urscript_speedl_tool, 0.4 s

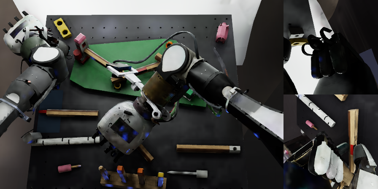R -51 826 232, 23 94 -25, 76 -1 65, 11, tips 41 88 64, 42 51 69, 23 74 2, 36 73 -13, 47 71 -29. L -248 825 467, 39 76 51, -84 7 54, 32, tips 35 -101 77, 32 -41 79, 25 -73 17, 41 -70 5, 56 -67 -8. Camera 854, -3 93 37, 100 3 0

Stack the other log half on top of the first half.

speedl(in_tool([-0.001, 0.001, 0.005, 0.00, 0.00, 0.00]), a=5) # right
rq_move(246) # right
set_thumb([0.000, 0.000, 0.000]) # right
set_index([0.000, 0.000, 0.000]) # right
set_middle([0.000, 0.000, 0.000]) # right
set_ring([0.000, 0.000, 0.000]) # right
set_little([0.000, 0.000, 0.000]) # right
speedl(in_tool([0.000, 0.000, 0.000, 0.00, 0.00, 0.00]), a=5) # left
rq_move(152) # left
set_thumb([0.000, 0.000, 0.000]) # left
set_index([0.000, 0.000, 0.000]) # left
set_middle([0.000, 0.000, 0.000]) # left
set_ring([0.000, 0.000, 0.000]) # left
set_little([0.000, 0.000, 0.000]) # left
